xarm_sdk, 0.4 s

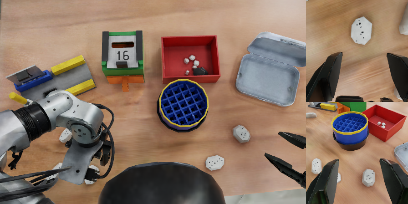R 147 -237 157, 59 70 -40, 73 -67 -9, 49. L 144 163 58, -37 17 -91, 35 94 3, 57. Camera 113 16 689, 25 -1 -97, -4 -100 0
right.set_servo_cartesian([146.9, -236.6, 157.3, -167.6, -65.8, 36.0])
right.set_gripper_position(512)
left.set_servo_cartesian([143.6, 163.2, 58.2, 178.0, -23.9, 160.4])
left.set_gripper_position(589)

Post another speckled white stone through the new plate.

right.set_servo_cartesian([146.9, -236.7, 157.3, -167.6, -65.8, 36.1])
right.set_gripper_position(524)
left.set_servo_cartesian([132.3, 164.6, 53.2, 178.6, -26.7, 159.4])
left.set_gripper_position(593)
